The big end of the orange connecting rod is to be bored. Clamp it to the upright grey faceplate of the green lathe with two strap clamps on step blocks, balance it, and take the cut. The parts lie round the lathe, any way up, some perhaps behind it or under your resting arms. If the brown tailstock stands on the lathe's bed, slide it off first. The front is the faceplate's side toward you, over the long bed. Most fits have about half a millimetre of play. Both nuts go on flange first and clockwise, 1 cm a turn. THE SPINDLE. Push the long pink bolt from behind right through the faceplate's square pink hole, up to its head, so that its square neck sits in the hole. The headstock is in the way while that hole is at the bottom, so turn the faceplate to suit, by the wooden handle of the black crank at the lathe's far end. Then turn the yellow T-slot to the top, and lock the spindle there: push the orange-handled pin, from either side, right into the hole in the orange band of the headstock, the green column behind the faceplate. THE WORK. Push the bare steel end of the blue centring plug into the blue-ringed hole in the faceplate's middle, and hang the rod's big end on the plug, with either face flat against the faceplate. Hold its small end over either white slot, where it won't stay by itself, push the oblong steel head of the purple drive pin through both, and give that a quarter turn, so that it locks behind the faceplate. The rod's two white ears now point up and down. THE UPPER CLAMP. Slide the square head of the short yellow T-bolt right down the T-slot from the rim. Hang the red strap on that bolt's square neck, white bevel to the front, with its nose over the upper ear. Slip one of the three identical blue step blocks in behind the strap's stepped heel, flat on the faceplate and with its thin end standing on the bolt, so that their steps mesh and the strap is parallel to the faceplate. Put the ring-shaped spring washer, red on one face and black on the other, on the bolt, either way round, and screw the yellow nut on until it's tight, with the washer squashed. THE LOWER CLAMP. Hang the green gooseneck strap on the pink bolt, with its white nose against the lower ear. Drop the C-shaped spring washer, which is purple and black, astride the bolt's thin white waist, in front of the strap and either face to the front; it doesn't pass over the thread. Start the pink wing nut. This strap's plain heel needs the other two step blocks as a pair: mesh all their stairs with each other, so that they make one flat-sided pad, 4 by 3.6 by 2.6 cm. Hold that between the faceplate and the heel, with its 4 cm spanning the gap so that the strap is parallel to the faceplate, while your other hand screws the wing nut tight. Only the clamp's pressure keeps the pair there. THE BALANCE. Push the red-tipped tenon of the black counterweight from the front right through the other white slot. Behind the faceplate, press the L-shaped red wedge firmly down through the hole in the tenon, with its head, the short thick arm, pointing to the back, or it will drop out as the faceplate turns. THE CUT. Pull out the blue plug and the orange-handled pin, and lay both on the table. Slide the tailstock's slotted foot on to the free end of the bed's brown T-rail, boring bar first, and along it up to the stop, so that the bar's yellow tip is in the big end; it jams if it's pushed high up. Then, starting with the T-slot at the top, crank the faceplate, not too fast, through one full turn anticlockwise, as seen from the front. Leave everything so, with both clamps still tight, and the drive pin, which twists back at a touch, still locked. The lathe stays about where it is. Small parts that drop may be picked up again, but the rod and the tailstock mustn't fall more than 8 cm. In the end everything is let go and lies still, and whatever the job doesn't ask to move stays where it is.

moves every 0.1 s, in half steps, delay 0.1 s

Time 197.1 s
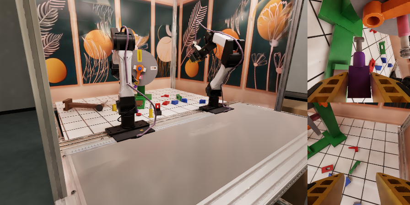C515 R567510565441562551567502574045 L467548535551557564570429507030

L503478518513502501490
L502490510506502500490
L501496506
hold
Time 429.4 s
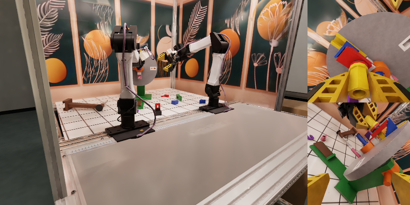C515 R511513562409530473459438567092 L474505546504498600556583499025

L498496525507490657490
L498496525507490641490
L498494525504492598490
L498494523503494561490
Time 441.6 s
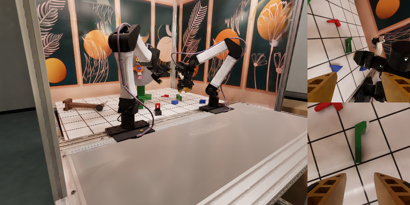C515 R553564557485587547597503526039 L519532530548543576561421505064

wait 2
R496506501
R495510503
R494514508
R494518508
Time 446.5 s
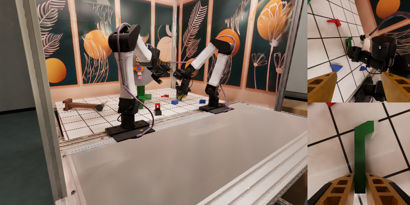C515 R550577564486588546597502526013 L519532530548543576562421506064

R468392463502480522490
R456402449505472534490
R451424438505466536490
R451444436505464536490
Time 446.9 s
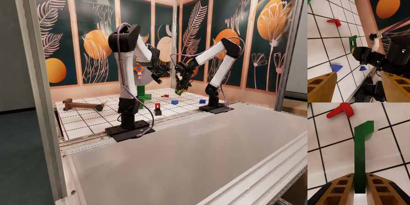C515 R546565560472584546593513534013 L519532530548543576562421506064

R454456433505464536490
R457456437507464537490
R450446443511464543490
R445434446514464548490
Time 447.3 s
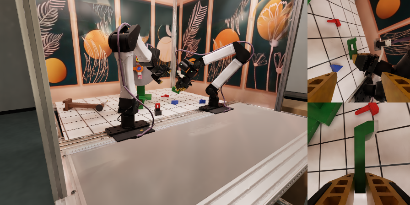C515 R542560550453578541583525549013 L519532530548543576562421506064

R441428447515464550490
R442426445515464552490
R444422444516464554490
R450422443514464554490
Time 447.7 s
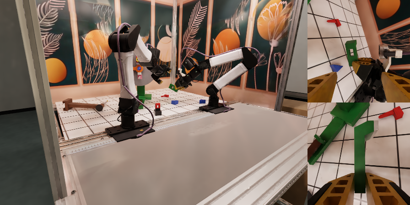C515 R537555541434567534569536563013 L519532530548543576562421506064

R454418440514464554490
R460428457511472545490
R466440474509482535490
R473448490507490527490
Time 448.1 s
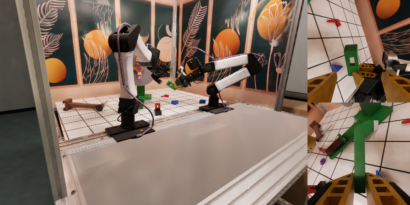C515 R534550534420554526553544573013 L519532530548543576562421506064

R478454493506492523490
R480456493505492521490
R480458493505494521490
R483462496504496517490
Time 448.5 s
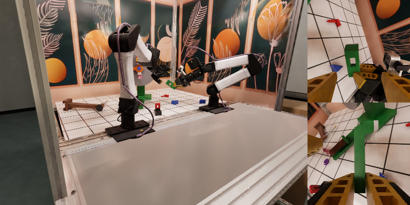C515 R532548533417551525550545574013 L519532530548543576562421506064

R485468498504496515490
R491476498503498512490
R494482500502498508490
R498492500
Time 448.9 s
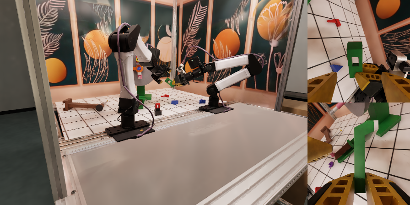C515 R530545533414545524546547576013 L519532530548543576562421506064

hold
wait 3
L501504504
L504506509
L505508513498500500500
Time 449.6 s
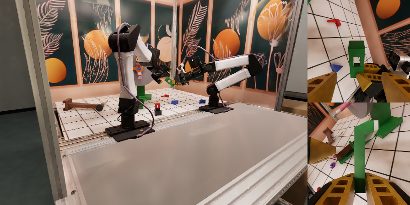C515 R530544533413544523544547576013 L519533530548544576562422506064

L506506517
L509496518
L510488522
L510482524508498498500
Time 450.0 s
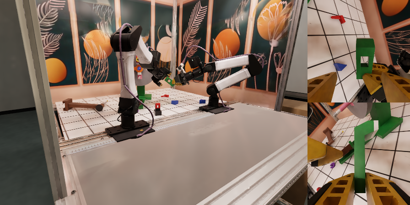C515 R530544533413544523544547576013 L519538531547548574563423509064

L511480526508498498500
L513478528510498498500
L514476530510498498500
L514478530512498497500
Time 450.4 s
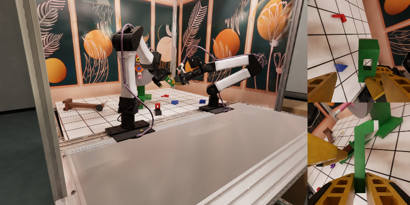C515 R530544533413544523544547576013 L520540532547550573564424511064

L512476530512498497500
L509474529514498497500
L512470530514498497500
L512470530514498497500
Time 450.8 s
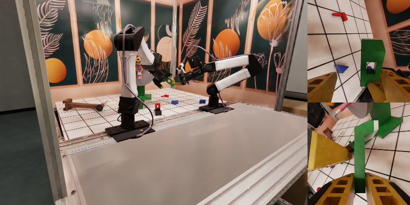C515 R530544533413544523544547576013 L521542534547551572564424512064

L515470533514498497500
L514472531514498497500
L514472531514498497500
L515472533515496494500
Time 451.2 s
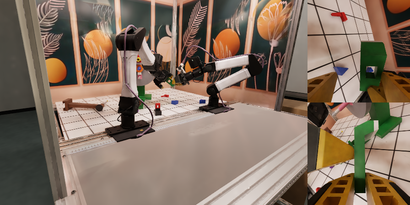C515 R530544533414545524545547576013 L522543536547551572564424512064

R497496497 L517470535515496494500
R495494495 L518472537515496496500
R494490493 L518470537515496496500
R491488490500494506490 L515468533515496496500
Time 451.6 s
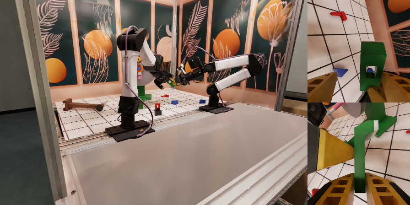C515 R532546535416546527549545575013 L523544537547552572564424512064

R490486486500492506490 L500500500500500500500
R488486485498490509490 L500500500
R487486483498490509490
R487486483498490509490
R488486485498490507490
R488486485498490507490
R488486485498490507490
R488484485498490509490
R488484485498490509490
R488484485498490509490 L487488483
R488486485498490509490 L478478471
R488486485498492509490 L471470460
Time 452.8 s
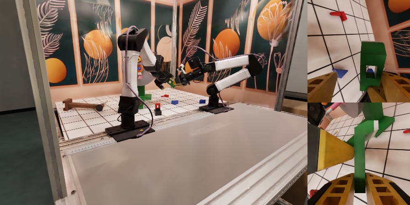C515 R532546534415547526548546575013 L523545537547552571565425512064

R492486492500496506490 L475472467
R497494505 L478472471
R505502513501508498490 L478478472
R509506518503510495490 L476480471
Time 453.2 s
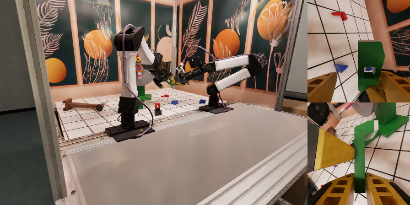C515 R529543531412543519541549577013 L521541533547552572564425512064

R509506518503512495490 L477478473
R508508516503510495490 L478478477
R508508515503510495490 L478480479
R507506513501508496490 L478482479
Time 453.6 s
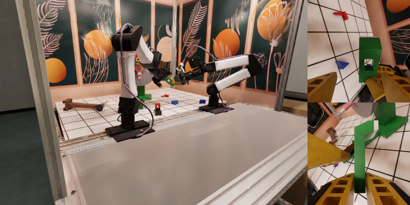C515 R529543531412542521541548577013 L520540530547552571564425513064

R506508509501506496490 L478482479
R505508505 L483482482
R504506501 L486484485
R504508499 L487488489
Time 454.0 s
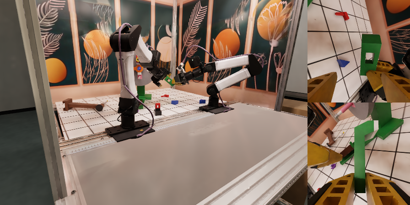C515 R530543533413543524544547576013 L518538529547552571564425513064

R501506498 L489490490
L489488490
L490488492
L490488494
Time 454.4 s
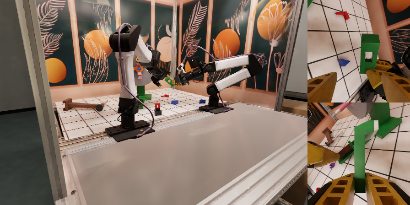C515 R530544533414544524545547576013 L517538528547552571564424513064

L493492498
hold
hold
hold
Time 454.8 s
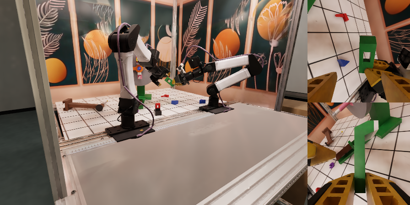C515 R530544533414544524545547576013 L517537527547551572564424512064

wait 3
L503500505
L507500511502500500500
L510500516504498499500
L514500521
L515500525506498499500
L518498530507498496500
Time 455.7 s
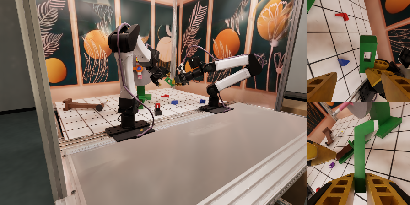C515 R530544533414544524545547576013 L517537527547552571565425512064

L522494536509498496500
L522488538511498495500
L523484540511498495500
L523478542513496495500
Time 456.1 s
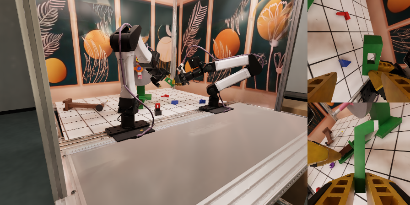C515 R530544533414544524545547576013 L517540529547553571565425513064

L525474543515496494500
L525472543515496494500
L527474543515496494500
L527474543515496494500
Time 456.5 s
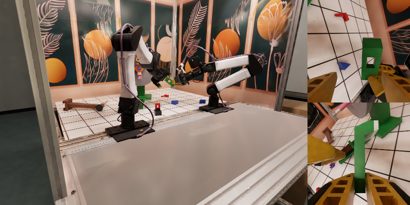C515 R530544533414544524545547576013 L518540531547551572565425512064

L527476543515496494500
L527480543513496495500
L527480541513496495500
L527482541511496495500
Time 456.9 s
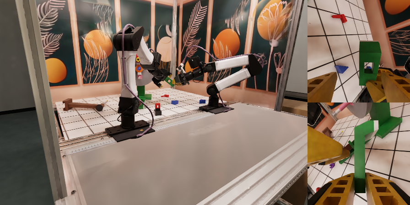C515 R530544533414544524545547576013 L520540534547550573564424510064

L526484539511496495500
L526484539511496495500
L526486539511496495500
L526486539511496493500
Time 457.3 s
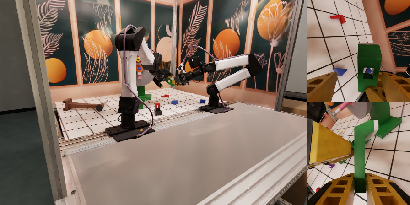C515 R530544533414544524545547576013 L521541536547549573564424510064

L527486541511496493500
L526486539509496494500
L525484535509496494500
L522482529509496494500
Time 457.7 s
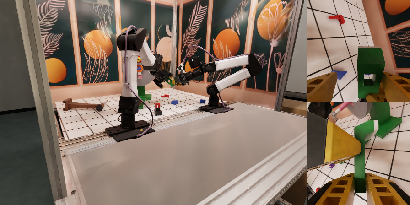C515 R530544533414544524545547576013 L522542539547549573564424510064

L521482526509496494500
L519482524509496496500
L521482524509496496500
L519484524509496496500
L516484521507496494500
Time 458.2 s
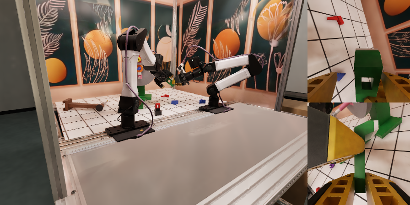C515 R530544533414544524545547576013 L524542540547548574564424508064

L507490513505496495500
L502492508
hold
hold
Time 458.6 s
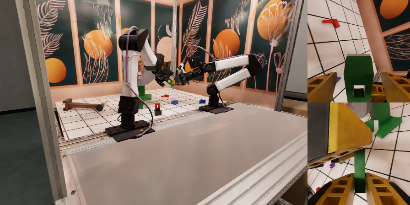C515 R530544533414544524545547576013 L525540542547545576562422507065

hold
hold
hold
L500502498499500502460
L500502498499500502460
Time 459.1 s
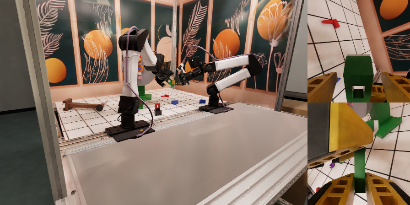C515 R530544533414544524545547576013 L525540542547544576562422507055

L500502498499500502477
L501502498498502500489
L501502498498502500489
L501502498498502500489
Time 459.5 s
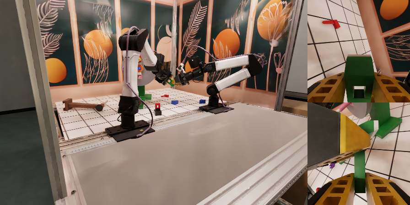C515 R530544533413544524545547576013 L525540542546545576562422508034

hold
hold
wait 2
R500500500500498500514
R500500500500498500513
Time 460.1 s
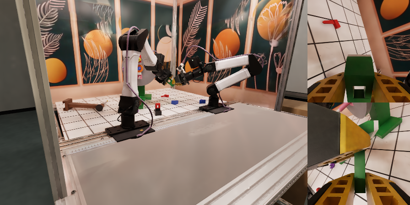C515 R530544533413544524545547576014 L525540542546545576562422508034

R500500500500498500511
hold
L500494502
L500494502
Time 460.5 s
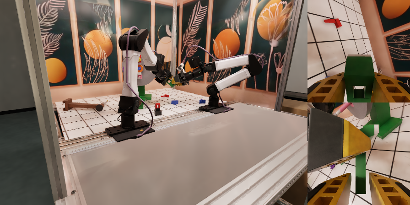C515 R530544533413543524545547576025 L525541542546546576563423509034

R510498499 L500494502
R520494497501500498500 L500494502
R528492495 L500494502
R533498493499502494500 L500494502
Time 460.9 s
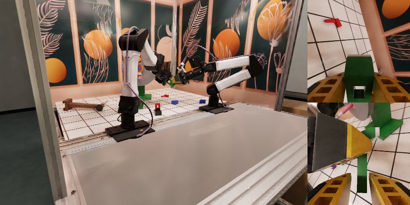C515 R531541532412541524543548577025 L525541542546546576563423509034

R535508493497502488500 L500494502
R535508493497502488500 L499496502
R535512491497502486500 L488472486508498500490
R535516491497502486500 L477448473514498498490
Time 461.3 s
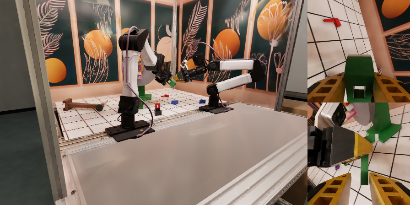C515 R534537532411538524542549577025 L525541542547546575563423509034

R531520494497502486500 L473440468516498498490
R533514493497502486511 L469430458520498499490
R538506494497500486511 L471436458518500499490
R545482505495500489518 L473454457515500500490
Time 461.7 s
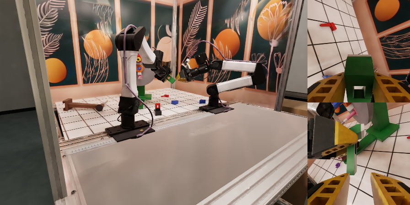C515 R538536531411538524542549577032 L523533538548540578561421503034

R549464514494498491512 L474462461513500501490
R540476510494496491507 L478478471509498502490
R529476499493488496512 L476480471509498502490
R518476489491480498512 L476482469509498502490
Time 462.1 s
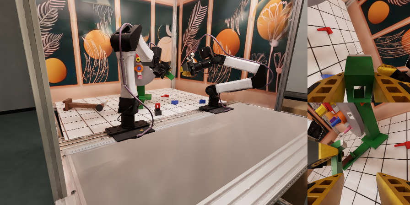C515 R545525537412535531546549574049 L522527534549535580561421498034

R515476496490482501507 L476482469507498502490
R512462499492484508512 L474478472509498502490
R510460498491480513512 L474478472509496502490
R510454499492482517507 L474486470507496504490
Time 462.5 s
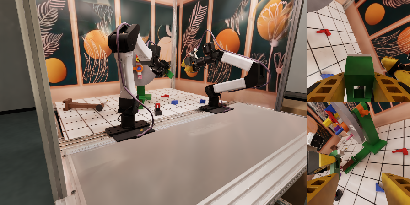C515 R548517541411530533544551574066 L520523532549532581561421495034

R514450507491486523500 L472486470507496504490
R517450508489486528500 L473486468507496502490
R519452512487488530500 L471490468507496502490
R522454515482492534500 L470490464507496504490
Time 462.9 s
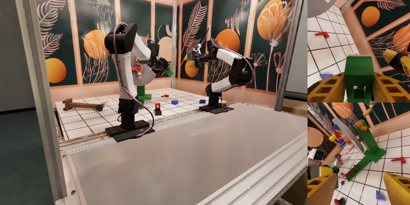C515 R553508547409520537541556572069 L519519528550528582560421491034

R525456516475494539500 L468488463507496504490
R520464505469498539500 L465486461509496504490
R514472497463498540500 L463486460509496504490
R492474477474494536500 L463492460509494504490
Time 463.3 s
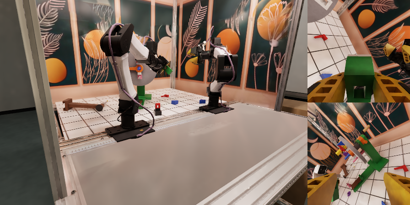C515 R559499552409507541535565567069 L517515524550523583560421486034

R479468466489492530500 L463494460510494506490
R462474497498492525500 L465498461508494506490
R452488539498492525500 L464500466508494506490
R456510577491502523500 L467504469505494505490
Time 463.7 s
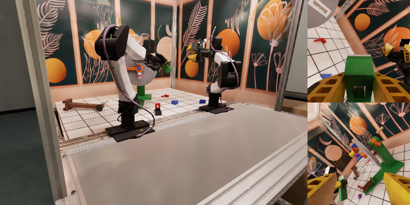C515 R554493545405495531520567572069 L514511519550518585560422481034

R454530596487512520500 L466510472505492505490
R449536590487516516500 L468512473503492505490
R440542573491514515500 L466510474505492505490
R437548561492514510500 L459504461510490506490
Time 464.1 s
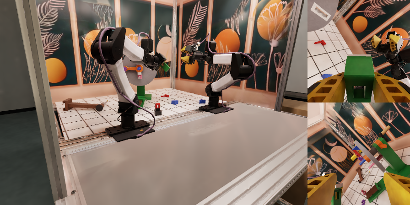C515 R544496554404489525511570571069 L512509515550514585560423478034

R435558554492516508500 L450502449516490506490
R453550541493516506500 L451504453514490507490
R463546532497516503500 L444510450519486510490
R470544526498516500500 L440522445522484513490
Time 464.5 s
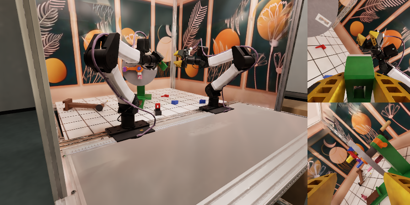C515 R533503559404488525509573567069 L507506507549507587561426471034

R468544519498512499500 L437530440522482515490
R462556514495512495500 L427538450528476520490
R459566510494512493500 L423550464527470526490
R473558509495510495500 L440554484518472522490
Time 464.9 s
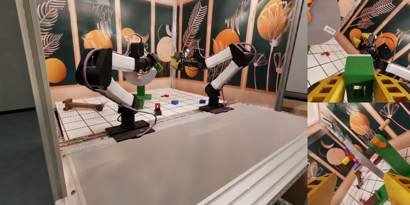C515 R527506560404488526509573568069 L499508498544497590567434465034

R477556508495510495500 L446556506513470526490
R479552507497512495500 L445554520512466530490
R482546503497508495500 L450550521508470525490
R486548503496508493500 L449554534503468528490
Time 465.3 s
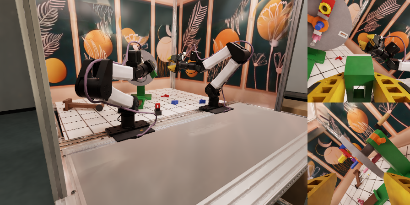C515 R522511559404489527510573567069 L492516497534496594578445470034

R489546505496510493500 L449550544502466531490
R490544502494508493500 L456540538503470526490
R487552499494506491500 L453536541505468528490
R488554501494508491500 L450520546514464530490
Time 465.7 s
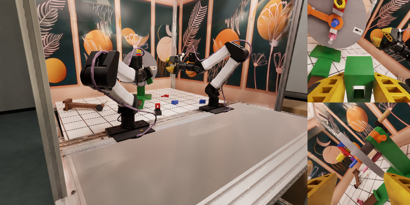C515 R520513558404489527511573568069 L488525503523505597588457481034

R485558498494506491500 L453502558521468532490
R484558496493506489500 L458496562523472533490
R486556495496506491500 L456486561525478535490
R486554493496508491500 L456470561529482534490
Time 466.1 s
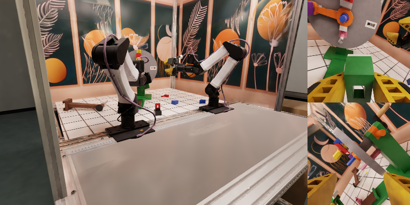C515 R517516557404492527512573567069 L484534513512511599596473491034

R488556493496508491500 L456460561531486531490
R488558493495508489500 L463458559530490527490
R488558493497508488500 L470462553529494524490
R487562489497506488500 L476468550524496521490
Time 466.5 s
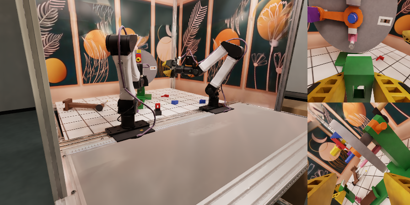C515 R514520555404493527514573567069 L478537523503508600599489498034

R482574480498506486500 L481468546520498515490
R479582474498506484500 L487464545519498510490
R477588467499506482500 L491464544518500506490
R481584468502508483500 L492470541513500503490
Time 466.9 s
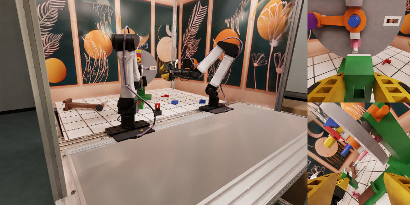C515 R510527550403498525516573567069 L476537532502504600600496498034

R489576472504510484500 L491478535511500501490
R499556488503510489500 L491480523511498501490
R504546493504510491500 L492484508508498500490
R508544492504510491500 L492486500506498500490
